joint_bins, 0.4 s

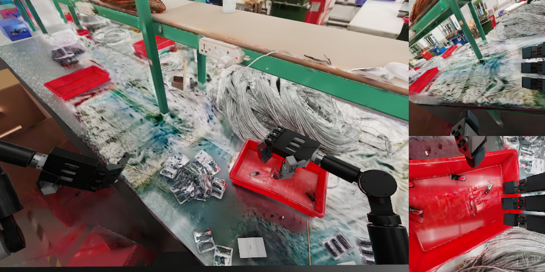R joints 93 -70 -69 -110 -114 -55 126, 476 -265 133, -5 -9 -99, -99 -9 6, 66, tips -111 -56 137, -124 -131 138, -99 -150 138, -75 -169 130. L joints -87 -54 -149 113 -93 -132 -48, 464 420 198, 89 31 -35, 31 -95 -5, 114, tips -111 41 144, -161 174 130, -136 197 129, -109 215 122. Torso joints 29. Base. Camera 41 -2 768, 69 1 -72, 0 -100 -1

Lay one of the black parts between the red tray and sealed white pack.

161 106 103 169 92 148 117 99 128 123 125 139 141 125 139 142 125 138 142 125 128 128 128 128 128 128 128 255 128 128 128 128 128 128 128 128 128 128 128 128 128 128 128 129
